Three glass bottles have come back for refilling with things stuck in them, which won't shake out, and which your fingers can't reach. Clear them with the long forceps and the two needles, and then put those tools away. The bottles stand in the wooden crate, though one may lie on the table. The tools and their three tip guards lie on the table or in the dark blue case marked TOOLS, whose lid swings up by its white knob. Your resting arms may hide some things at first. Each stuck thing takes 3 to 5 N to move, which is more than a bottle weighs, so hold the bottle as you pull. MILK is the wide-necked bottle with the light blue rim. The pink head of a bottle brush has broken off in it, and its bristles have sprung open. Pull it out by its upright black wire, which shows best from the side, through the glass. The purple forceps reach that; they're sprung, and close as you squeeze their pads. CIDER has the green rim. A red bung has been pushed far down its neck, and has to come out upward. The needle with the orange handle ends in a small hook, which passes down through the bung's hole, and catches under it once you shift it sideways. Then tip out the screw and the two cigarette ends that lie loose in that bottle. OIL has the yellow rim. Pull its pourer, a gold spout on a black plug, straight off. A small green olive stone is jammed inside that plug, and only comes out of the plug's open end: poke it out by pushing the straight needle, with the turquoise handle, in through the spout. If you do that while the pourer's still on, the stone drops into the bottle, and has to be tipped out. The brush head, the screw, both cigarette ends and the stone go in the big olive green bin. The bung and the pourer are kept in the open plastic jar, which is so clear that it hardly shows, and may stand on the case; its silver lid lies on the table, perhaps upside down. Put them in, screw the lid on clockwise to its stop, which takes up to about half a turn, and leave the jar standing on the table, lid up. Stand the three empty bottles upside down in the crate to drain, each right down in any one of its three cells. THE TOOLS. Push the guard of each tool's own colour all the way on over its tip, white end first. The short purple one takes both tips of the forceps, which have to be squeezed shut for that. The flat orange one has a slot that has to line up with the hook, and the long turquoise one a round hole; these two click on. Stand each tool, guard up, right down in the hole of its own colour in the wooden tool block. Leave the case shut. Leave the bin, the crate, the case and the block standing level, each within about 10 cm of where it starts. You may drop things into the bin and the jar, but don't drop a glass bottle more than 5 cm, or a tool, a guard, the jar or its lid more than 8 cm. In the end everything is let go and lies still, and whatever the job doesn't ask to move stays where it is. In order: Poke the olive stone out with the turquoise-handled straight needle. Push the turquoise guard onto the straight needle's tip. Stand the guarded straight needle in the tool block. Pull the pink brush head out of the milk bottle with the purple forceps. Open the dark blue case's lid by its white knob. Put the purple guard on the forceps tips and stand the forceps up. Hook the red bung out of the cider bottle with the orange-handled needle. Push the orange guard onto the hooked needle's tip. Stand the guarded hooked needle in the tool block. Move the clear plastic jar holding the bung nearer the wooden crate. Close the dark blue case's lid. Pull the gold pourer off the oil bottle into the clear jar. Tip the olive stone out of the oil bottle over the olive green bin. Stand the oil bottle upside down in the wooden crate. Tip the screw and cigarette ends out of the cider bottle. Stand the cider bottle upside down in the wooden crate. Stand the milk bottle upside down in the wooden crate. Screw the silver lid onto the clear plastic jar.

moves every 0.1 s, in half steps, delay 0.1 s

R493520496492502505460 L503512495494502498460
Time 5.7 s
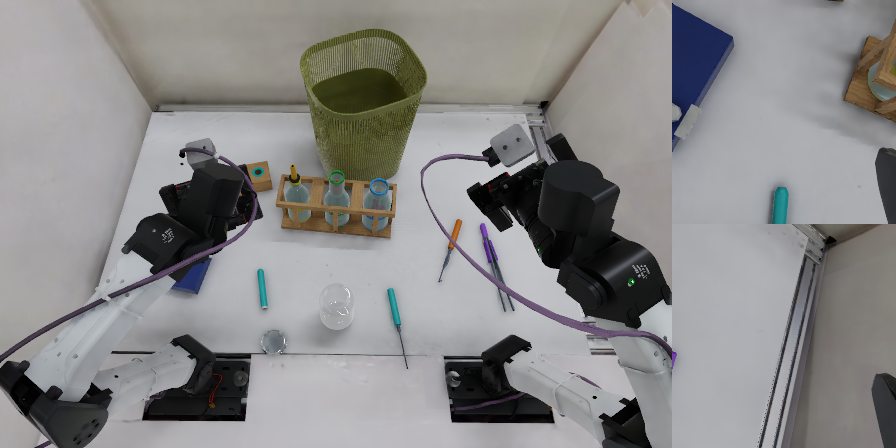C560 R572640352497531595576439522090 L444675360481554582596491528090

R487542491483504508460 L505524489489502498460
R477568488474506514460 L508540484482504498460
R469586485467508517484 L510554480476504496484
R464598482465510518488 L514560478474504495488
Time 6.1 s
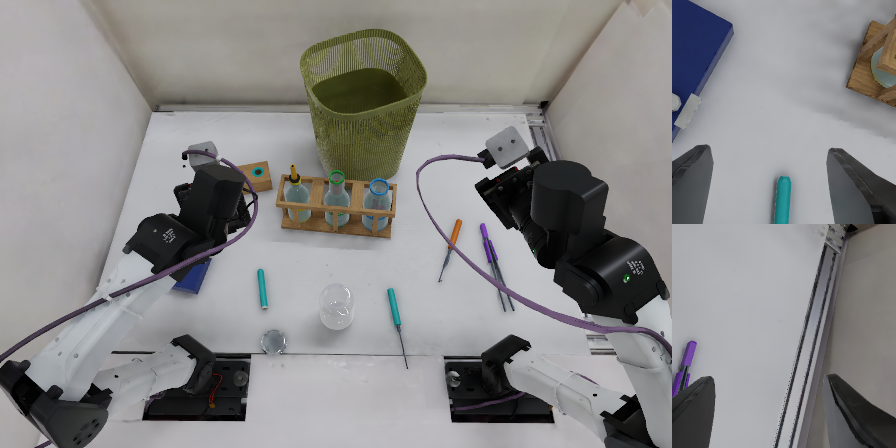C560 R569647352496540592579445528039 L445678358483559579596492526040

R463598480465512518500 L514560478474504493500
R471580481470514516500 L510550480478502493500
R473576480471516515500 L510546480478502493500
R471574479473518516500 L513548480478502493500
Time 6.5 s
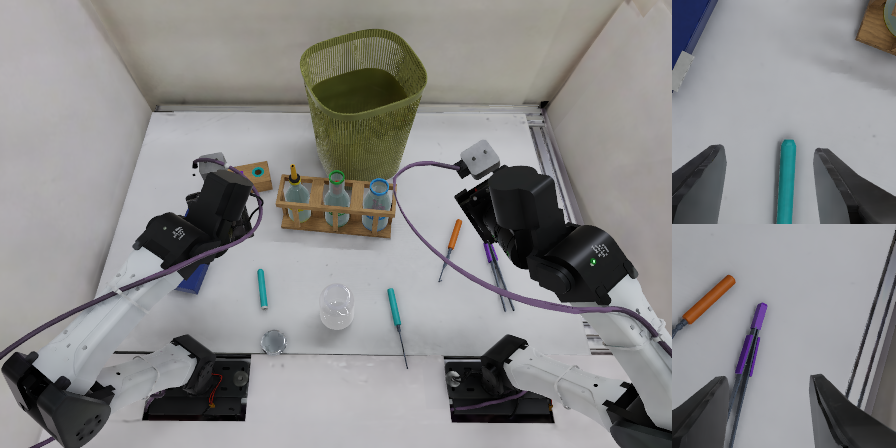C560 R562660350495555583583456535036 L447686355486568572597494525037

R468576479471516515500 L513548480478502493500
R469578478471516515500 L511552479477502495500
R466580478471518515500 L510552480477500495500
R463578476472514513500 L510550480477500495500
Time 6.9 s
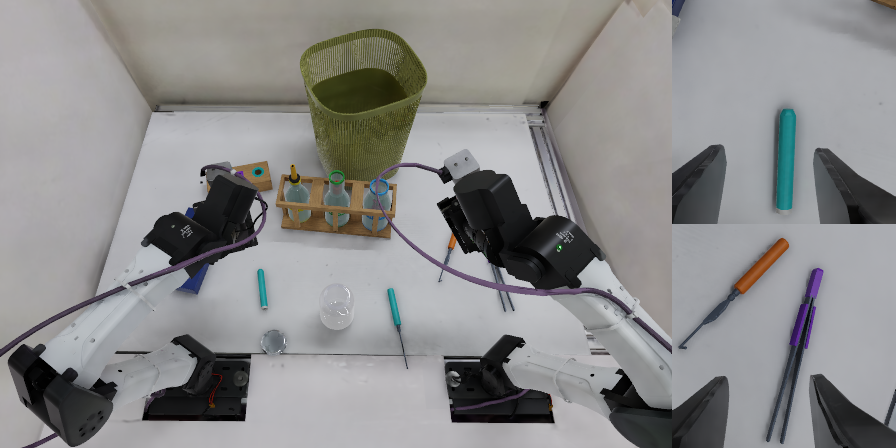C560 R557671348496566575587466535036 L449693352489575565597495523037

R457582474470514514500 L510552480476500496500
R455582473468514513500 L510552478476500496500
R458580473469514511500 L509550479477500495500
R457584470469514511500 L508552477476500496500
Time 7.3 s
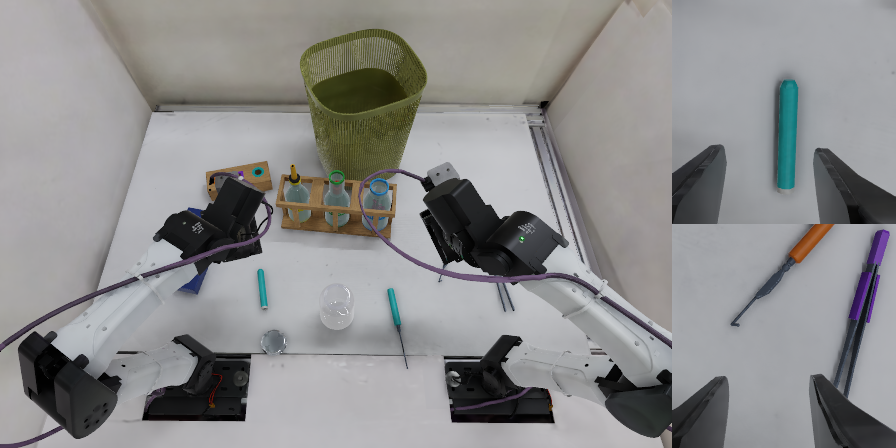C560 R550683345497576564590475535036 L450700350490582557598497522037

R457584467469516511500 L508552477474498495500
R459578468472516510500 L510548478476498496500
R452578471471518512500 L511550476474498495500
R451578473472520513500 L512550474474500495500
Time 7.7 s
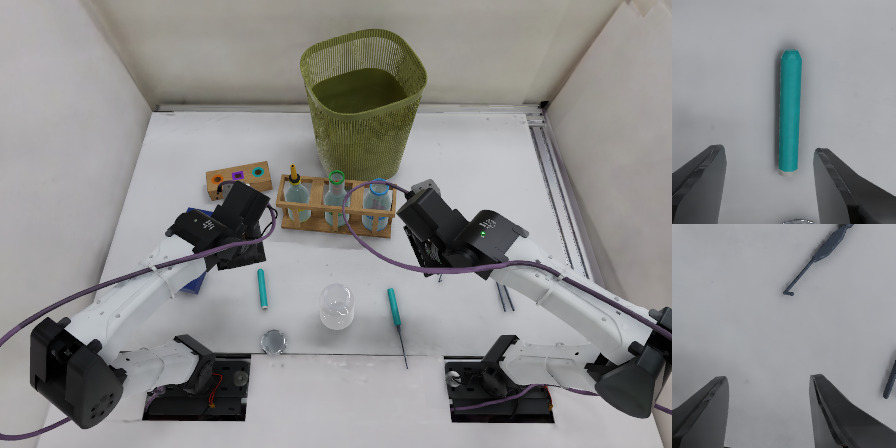C560 R545696341499586552593481532036 L451708347491588547598498521037

R453572474474518514500 L509548475477500495500
R449574472472518513500 L510548473477500495500
R448572471472518513500 L511546476477498495500
R453564474475518512500 L514540483480498494500
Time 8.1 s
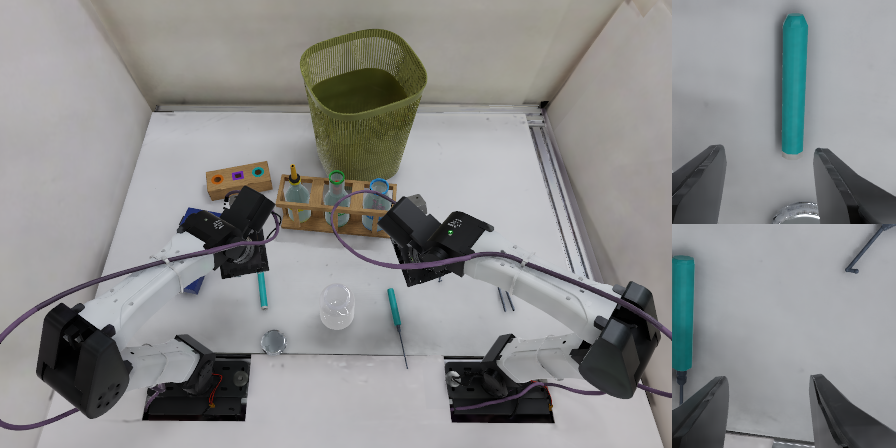C560 R539707338500592539596489526036 L452715342493593536598500520037

R457560474479516510500 L513538487483498494500
R463550476482514510500 L512532489485498493500
R466542478485512509500 L511526490487498494500
R473538480486510507500 L510522492489498495500
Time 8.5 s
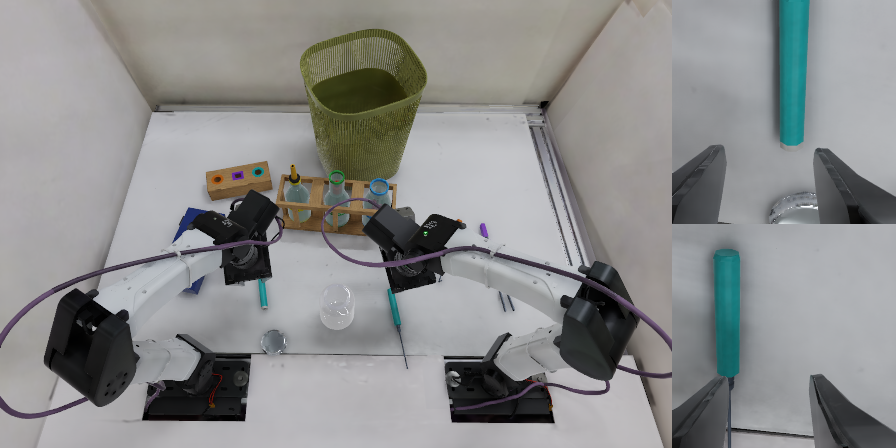C560 R533716335499596529598495521036 L453720340494596528598501519037

R482526484490508505500 L508518495493498496500
R484522485492506505500 L505516496495496497500
R487520487493506503500 L505514496495496497500
R488522485492506502500 L506512499495496497500
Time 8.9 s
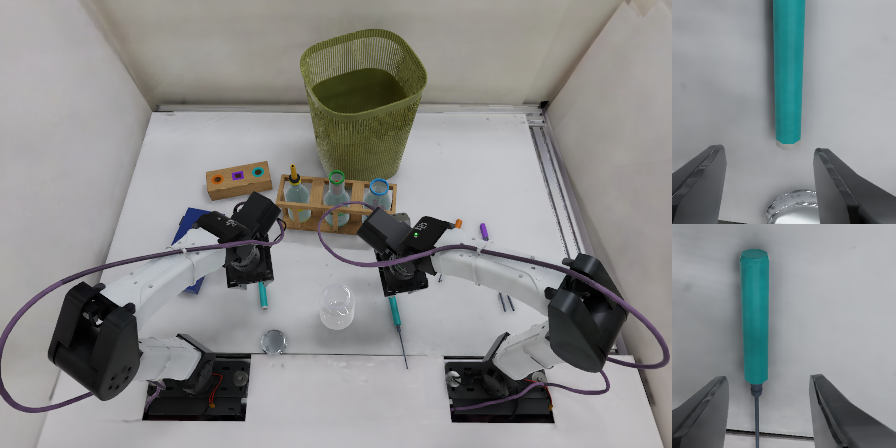C560 R531719334497597526598498517036 L454722339495597525598501519037

R491522485490506501500 L505514496495496497500
R491522485490504501500 L505514496494496498500
R491520485492504502500 L503514495494496498500
R494516487493502500500 L504510498495496497500
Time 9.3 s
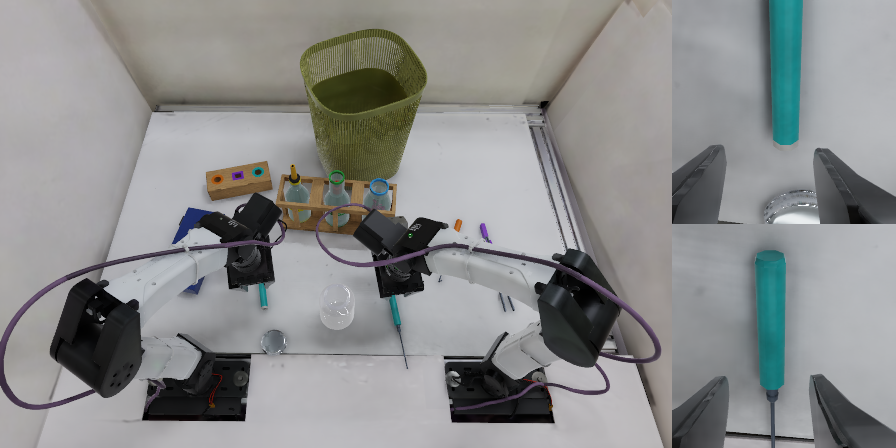C560 R529722334497597522599500515036 L455723338495597522598501519037

R499512487 L503508499
R500506488 L503504499
R502506489 L502504501
R502504489
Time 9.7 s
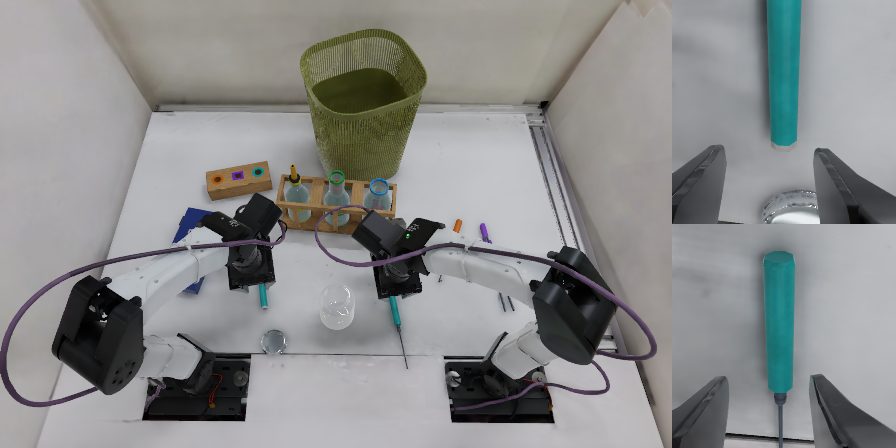C560 R528722333496598521599501514036 L455724338496598521598500519037

R502504489
R504504491
R504504493
R505502496
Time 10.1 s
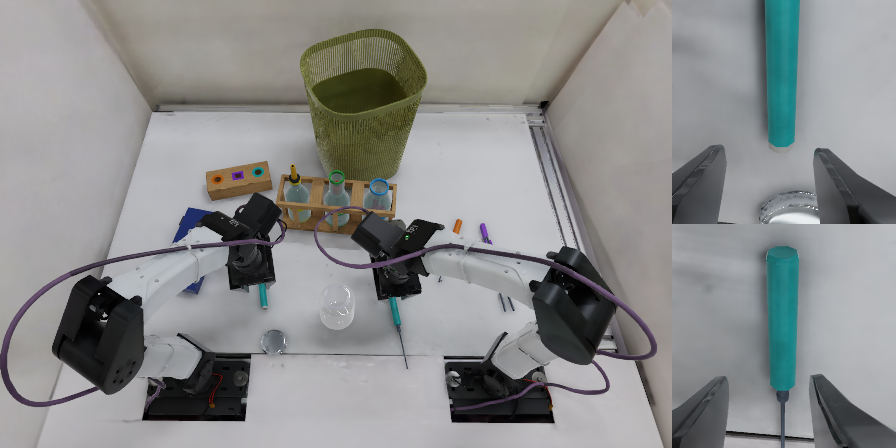C560 R528723332497598520599500515036 L455724338496598521598500520037

hold
hold
hold
R504502486491498496500 L501502496491502499500
R506502473482498495500 L503504492483502496500
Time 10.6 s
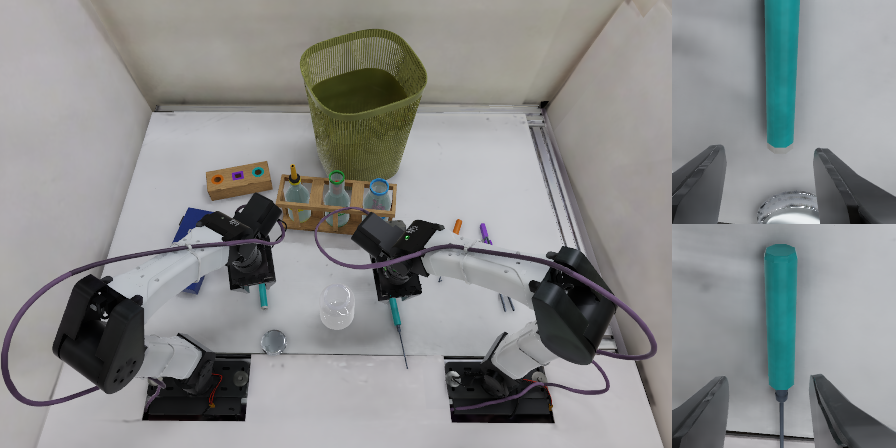C560 R528723332497598520599500515036 L455724338496598520598499521037

R506506466471496493500 L502508494474502495500
R503504466465496492500 L502504497471502493500
R500504474459498493500 L506500502468504491500
R499504483456500495500 L508498505469506489500
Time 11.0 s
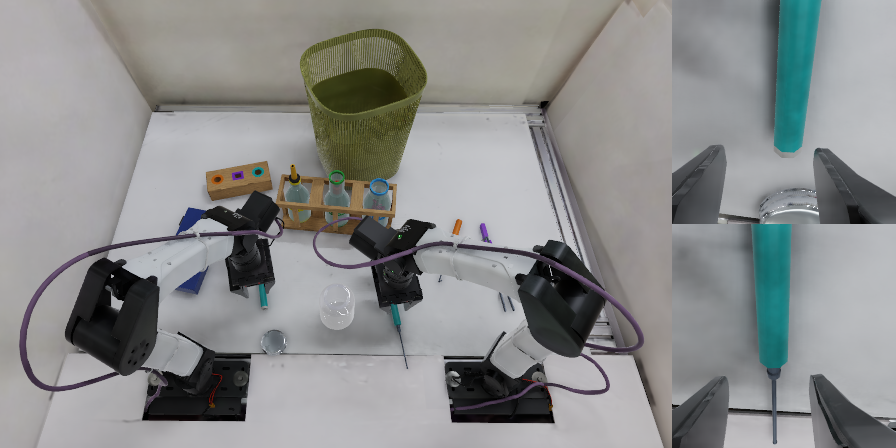C560 R529726326502600504599497516036 L454728337497600506597501525037

R503508488450502496500 L512500503466510490500
R508510491446502496500 L512504500464512489500
R506512494449502498500 L514506500467514488500
R505512496454500501500 L513508499472512489500
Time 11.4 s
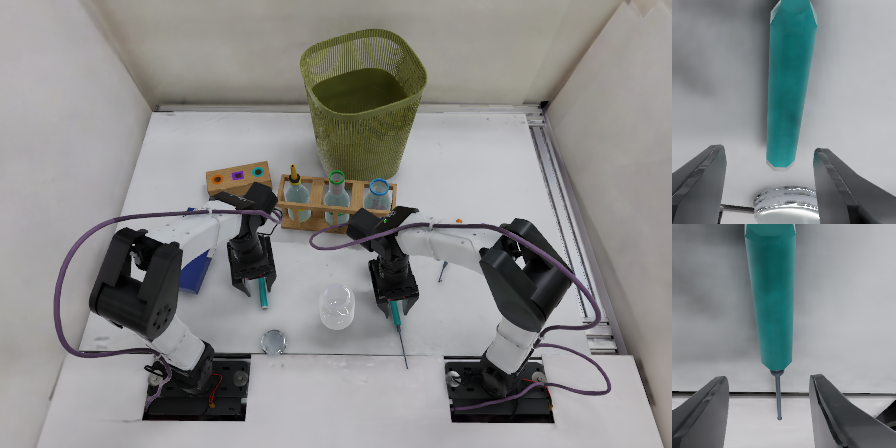C560 R530731326507598480599496513036 L455732339501599489597502524037

R503504495467498503500 L511500498479512491500
R501500496480498506500 L510498499488510492500
R498498499490496505500 L509496501494508494500
R499500502494498506500 L506498502498506496500
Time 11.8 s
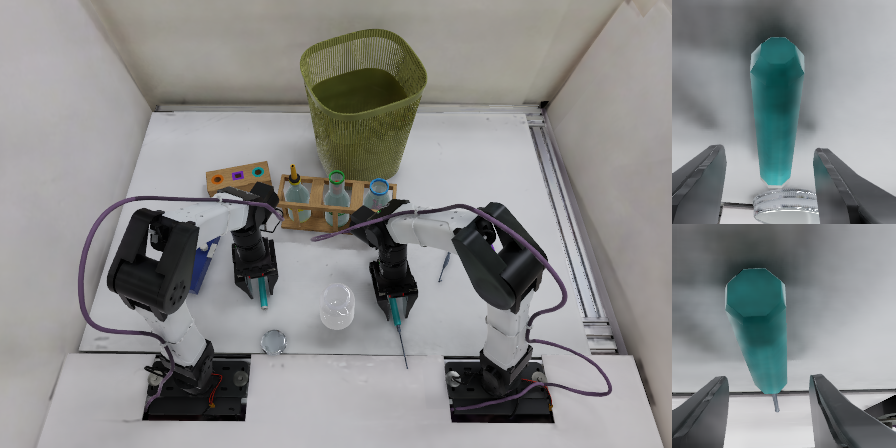C560 R530734325507595468599497513036 L456735338503598481598501521037

R501506503495498504500 L505502503499506497500
R499506504 L504504505499506497500
R499508504 L503506502499506497500
R501510506 L503506499499506497500
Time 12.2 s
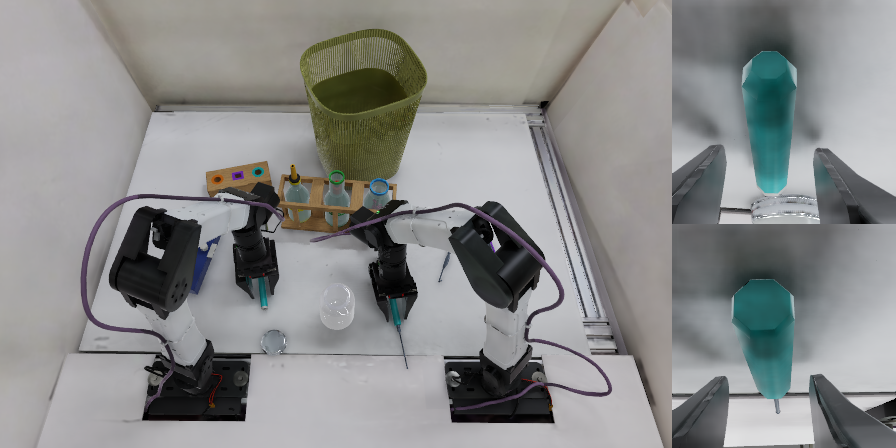C560 R530735325507594467599498513036 L456736339503598481598501521037

R501508506 L501504498
R503506502 L501502496497506498500
R503502502 L500500493496506499500
R504500501 L499498490496504499500
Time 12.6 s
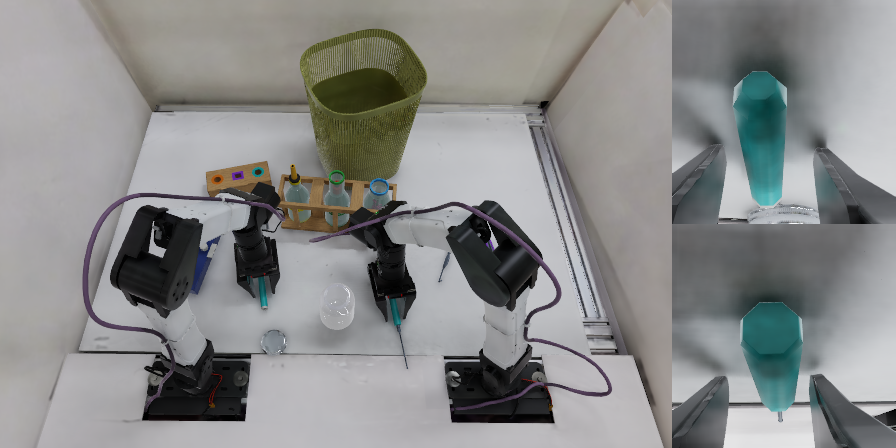C560 R530736326506594467599498513036 L457737339504598482598500521037

R504498501 L498498492496504499500
R504498501 L498498492496504499500
R504498501 L498498492496504499500
L498498492
L498498492
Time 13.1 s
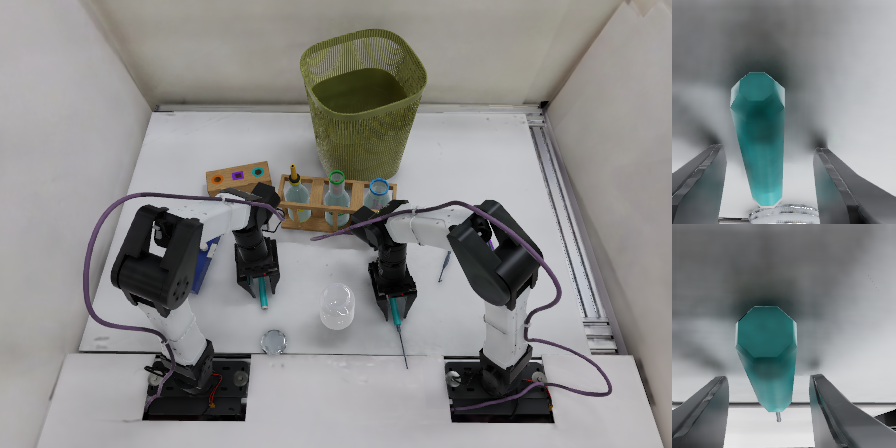C560 R530736326505594467599499513036 L457737339504598482598500520037

L499496494
L499496494
L499498497
hold
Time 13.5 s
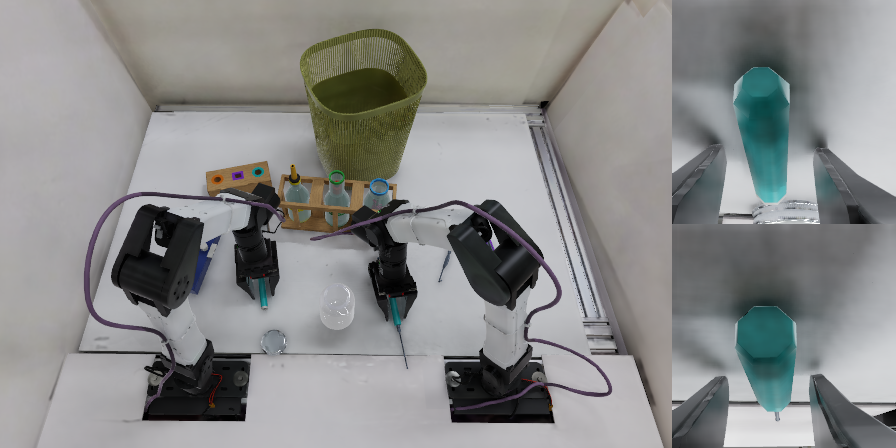C560 R530736326505594466599500514036 L456737338504598480598500519037

hold
hold
R501500498500500500464 L501498503503500499464
R501500498500500500464 L501498503503500499464
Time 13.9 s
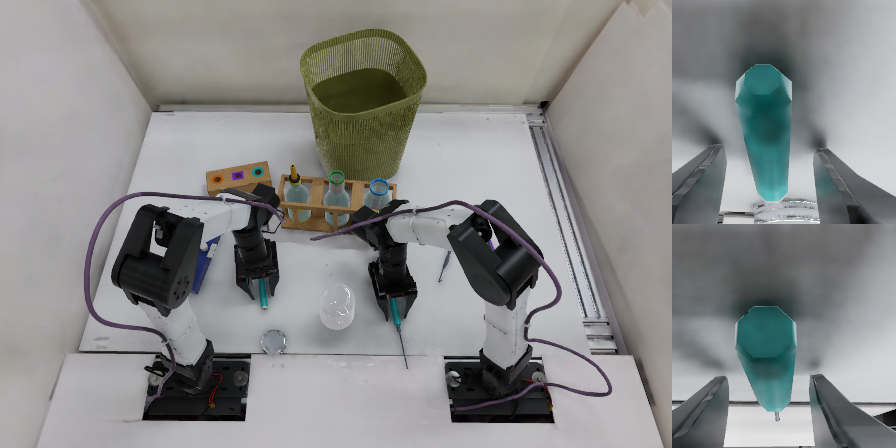C560 R530736326505594466599500514024 L456737338503598480598500519025

R501500498500500500476 L501498503501500498476
R500500500500500500487 L501498503500500500487
R500500500500500500486 L501498503502500501487
R500500500501500498486 L501498503502500501487
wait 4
R503496499
R503492499
R504482498499502497490
R505472496
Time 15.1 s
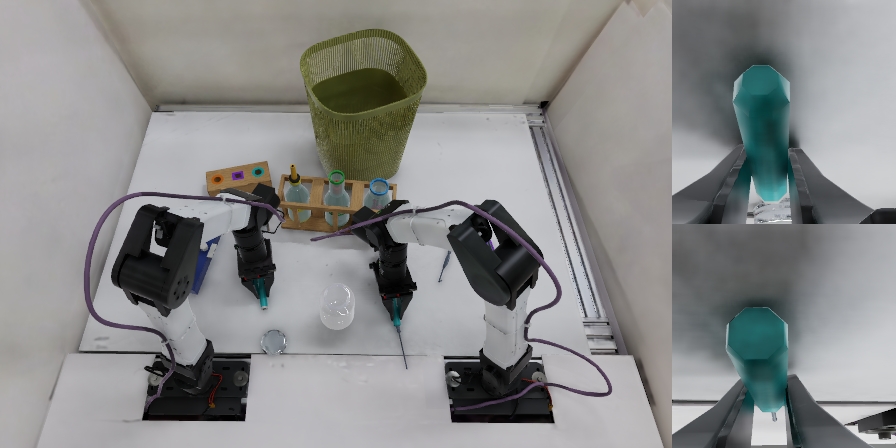C560 R531735325506594466599499514014 L456737338504598480598500519014

R506456499
R502442504503500499490
R486418515519492508490
R468400524535482513490
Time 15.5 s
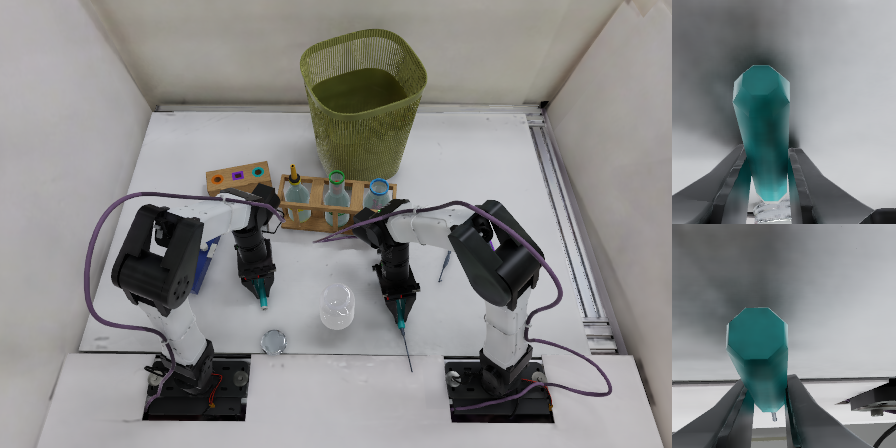C560 R532731324508592463599497514014 L456737338503598480598500519014

R453384539551476521490
R444376549559470526490
R440372563566470531490
R438370577569470533490
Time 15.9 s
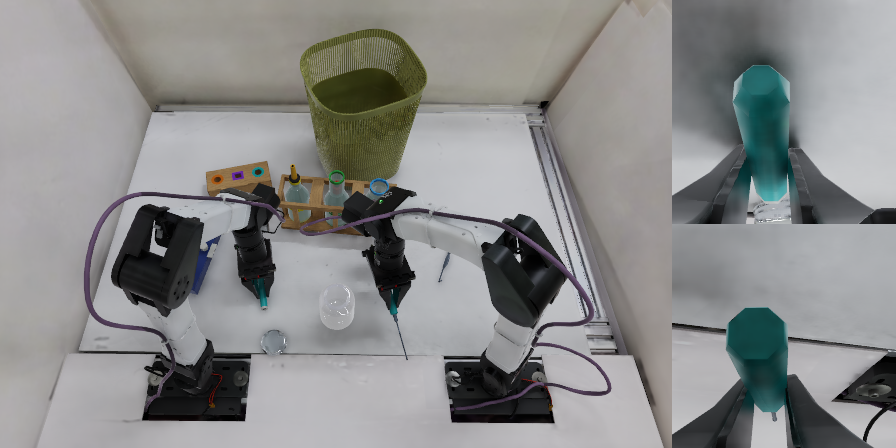C560 R525715329500599486597504526014 L456737338504598480598500519014

R430366586573470535490
R422360590574468536490
R417356594575470539490
R412352595576472540490
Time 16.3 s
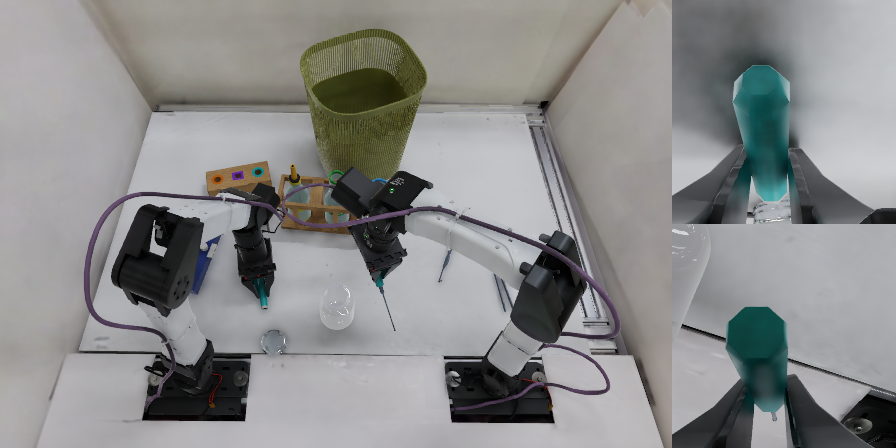C560 R516698338486598514591508541014 L456737338504598480598500519014

R405350598579474544490
R399344601579476547490
R390340603580478550490
R386332605582480553490
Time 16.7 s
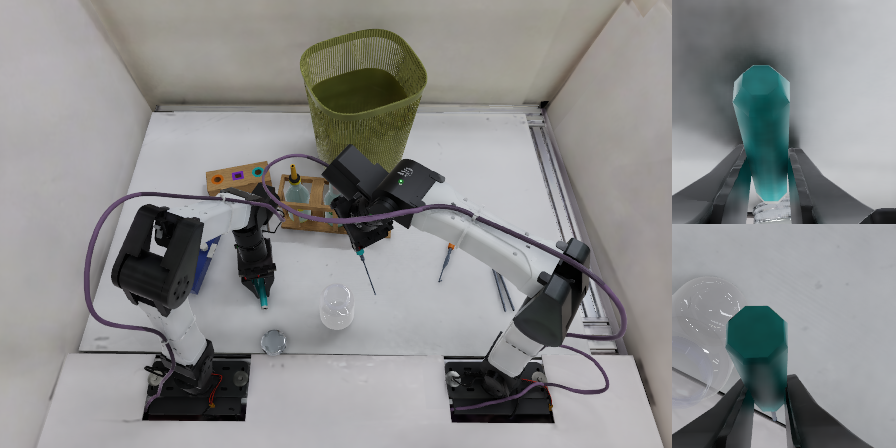C560 R505684349469588537584508553014 L456737338504598480598500519014

R382330605582482553490
R381330602580484552490
R385332597576486552490
R388338592573490550490
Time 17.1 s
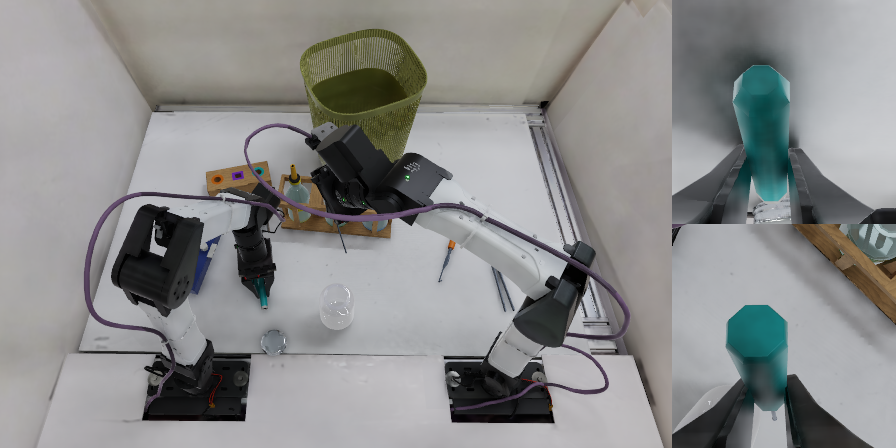C560 R492668360451567555578505563014 L456737338504598480598500519014

R401356579564492544490
R410362568559494541490
R433380547546496535490
R454392534537498531490
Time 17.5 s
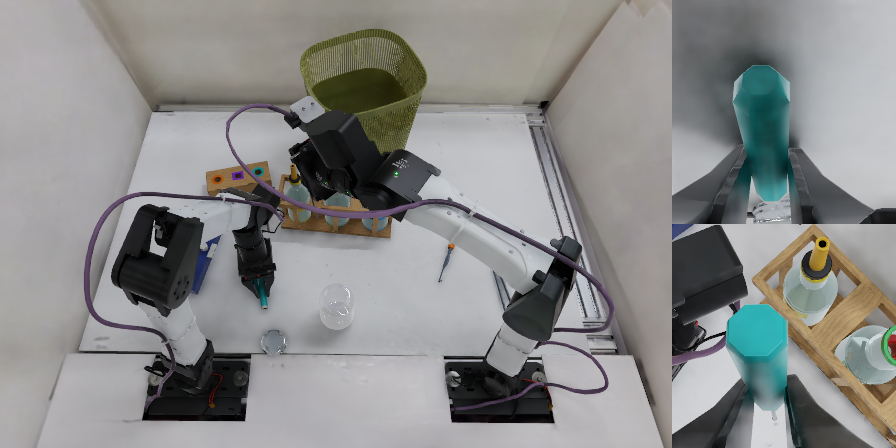C560 R482660369442550564574500567014 L456737338504598480598500519014

R469406523530500527490
R475414517524500525490
R477420514522500524490
R478422512521500523490
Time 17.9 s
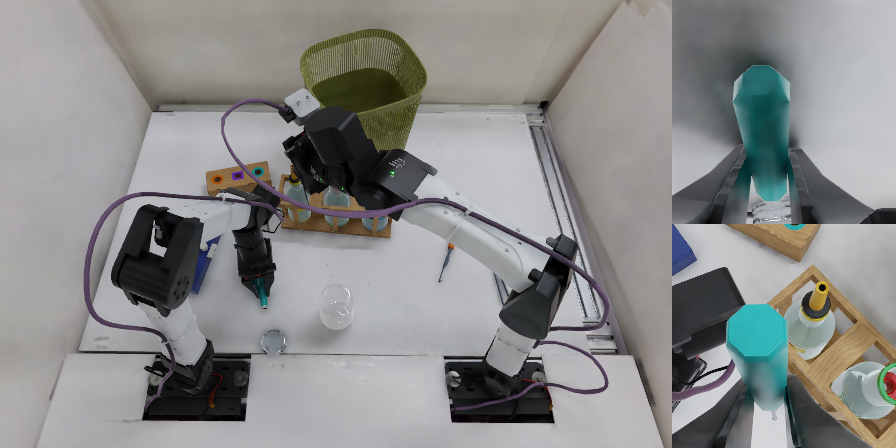C560 R480657370440546566574499567014 L456736338504598480598500519014

R481428511519500522490
R485438509517500518490
R490456508512502515490
R495472504506502509490
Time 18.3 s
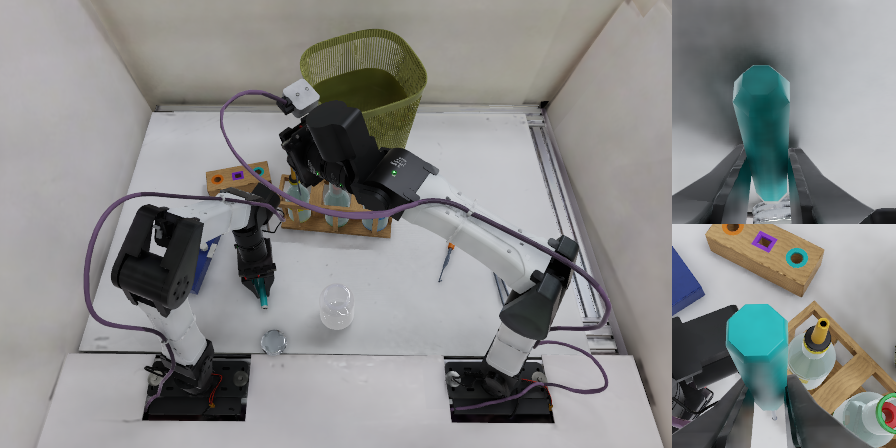C560 R478651371438537569574499567014 L456736338504598480598500519014

R499482502503500507490
R501490498
R501496498
R504500498
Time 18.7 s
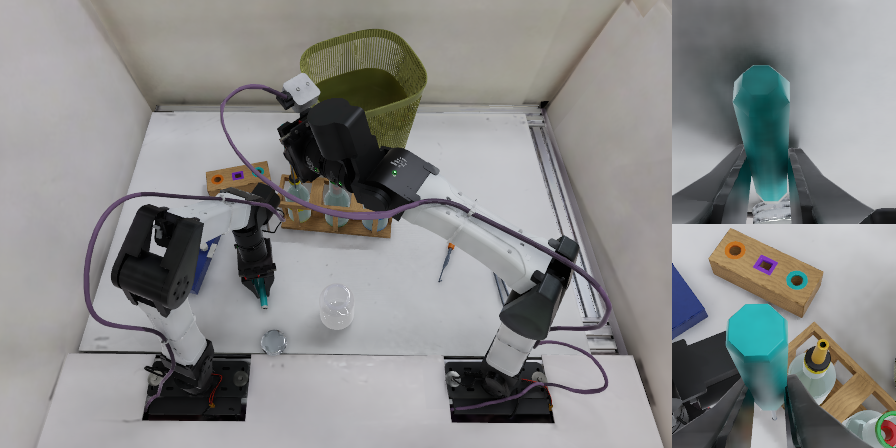C560 R477648372437534570574500567014 L456736338504598480598500519014

R504502498
R504502498
R504502498
R504502498
R504502498
R504502498
R503506499
R501508498
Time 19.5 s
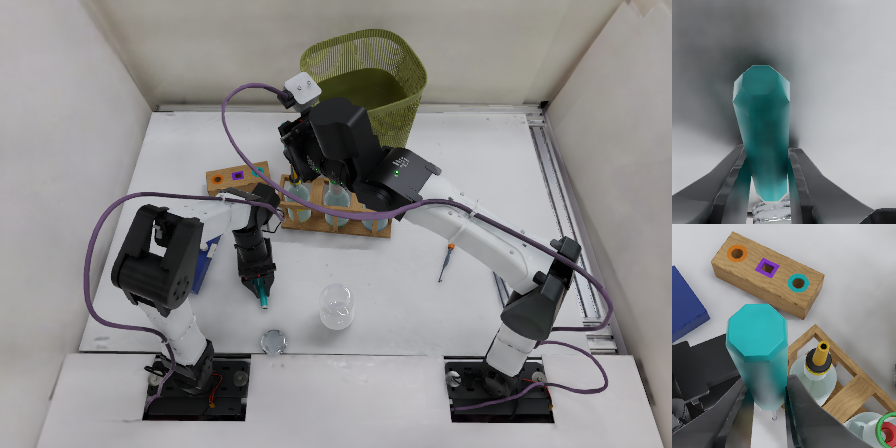C560 R478647372436533569574500567015 L456736338504598480598500519014

R500510500
R500510500
R502510501
R500508519
R497504534498502496490
R493502555
R486498577
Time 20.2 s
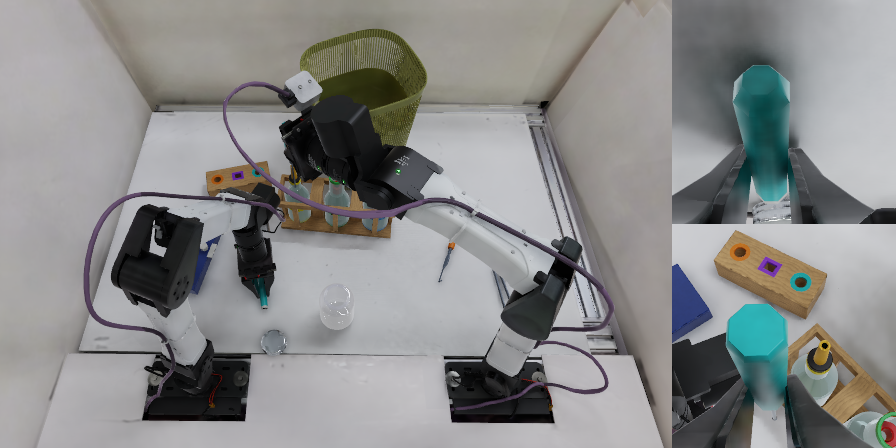C560 R478644375436532570574502567015 L456736338504598480598500519014

R479512584
R478526578497500491490
R481532555497498491490
R483532544498496492490
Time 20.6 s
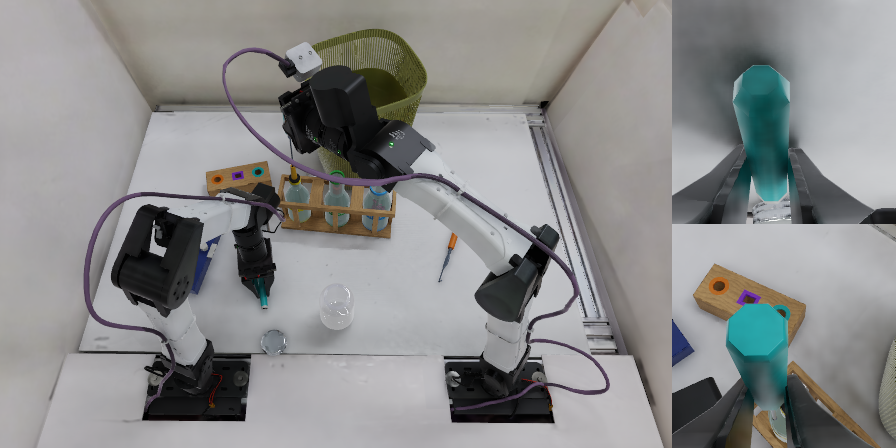C560 R476644385438533571576502565015 L456736338504598480598500519014

R486530536500496493490
R485522538
R487528532
R488534526
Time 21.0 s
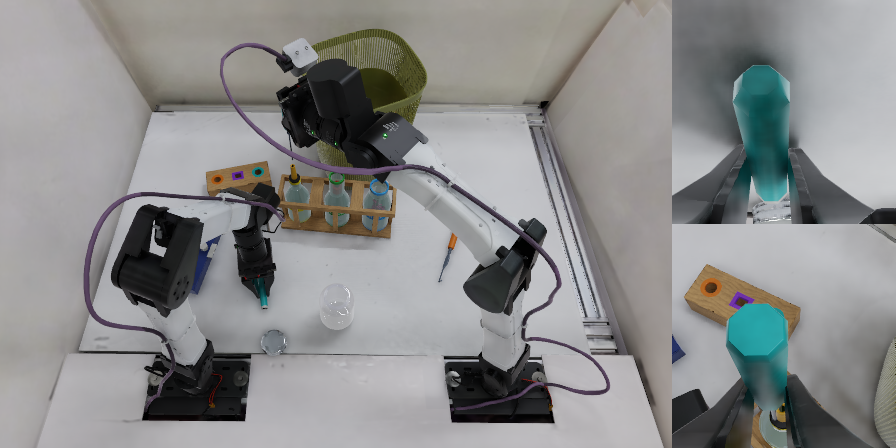C560 R476647389437534570575502566015 L456736338504598480598500519014

R489536517
R489540517
R490532515
R493518515
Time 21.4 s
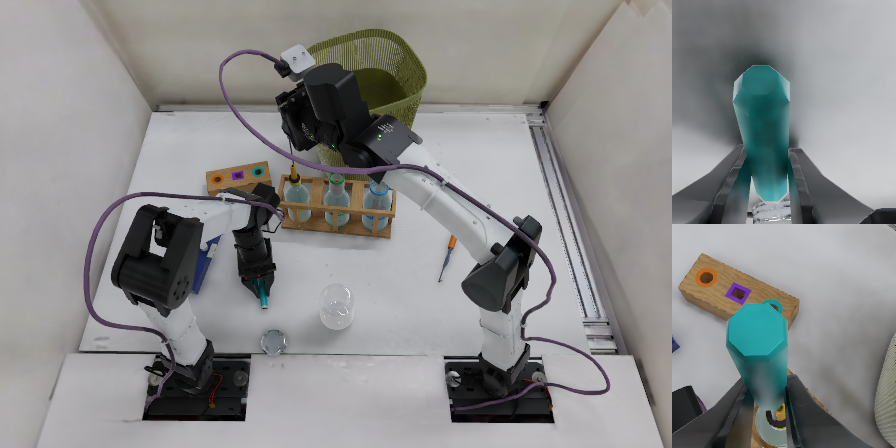C560 R475652389438538569575501566015 L456736338504598480598500519014

R493506515506500502490
R494502513506500502490
R497496512506500502490
R497492512508500503490
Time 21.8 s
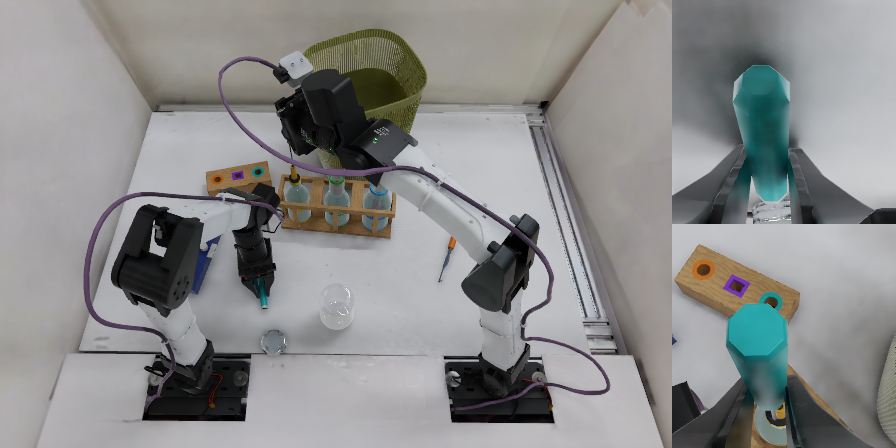C560 R475654390438538569575501567015 L456736338504598480598500519014

R498494511506500502490
R498494511506500502490
R499492509506500502490
R499494509
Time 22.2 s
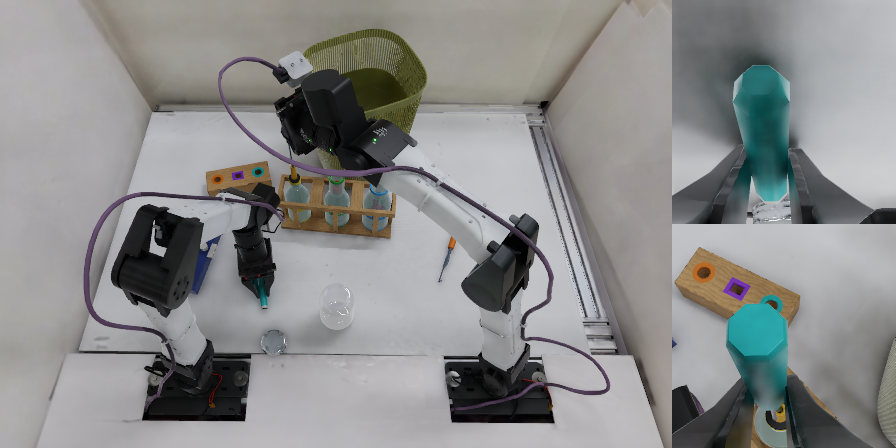C560 R474654390438537569575501567014 L456736338504598480598500519014

R500496507
R501498506
hold
hold
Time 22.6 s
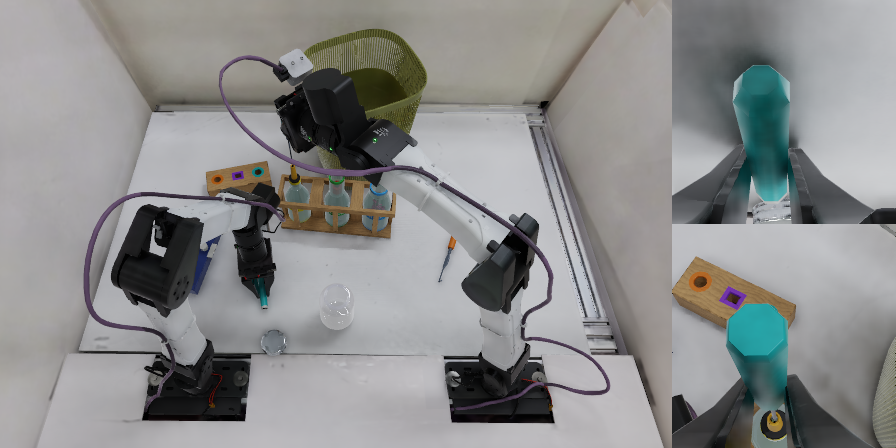C560 R474653391438535570575500567015 L456736338504598480598500519014

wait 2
R498504496
R496506495
R496506495
R496504495
R498500496
